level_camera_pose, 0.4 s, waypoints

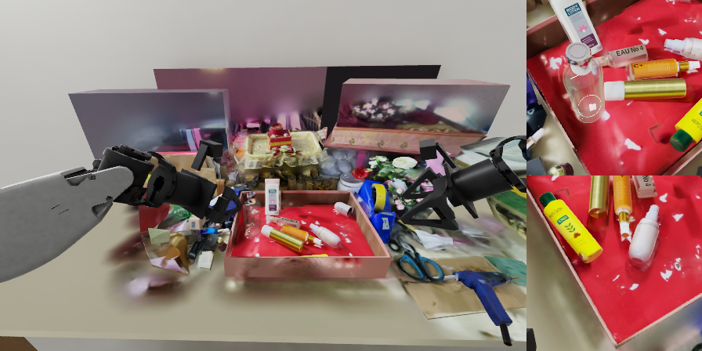R 298 260 357, -58 72 38, 54 -1 84, 89. L -93 261 387, 49 62 61, 78 0 -63, 89. Base. Head 0 27. Camera 484, -1 46 89, 100 1 0
R575565339442572538554499584089 L477565347549562561578500437089 B500500500 E500500

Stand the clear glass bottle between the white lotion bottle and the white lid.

B517501500
